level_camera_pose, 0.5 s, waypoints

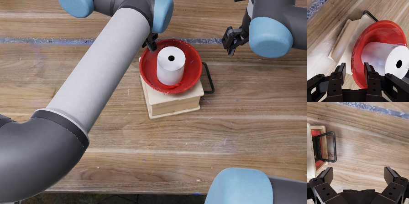R 239 842 513, 0 100 0, 98 0 21, 85. L -16 863 542, 34 89 -30, 62 -45 -64, 32. Camera 1046, 0 92 40, 100 0 0
R560711378500600500598500521085 L496716386534589470562455436032

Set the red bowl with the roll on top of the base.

R560710378500600500598500521085 L487700382534590471562456435073
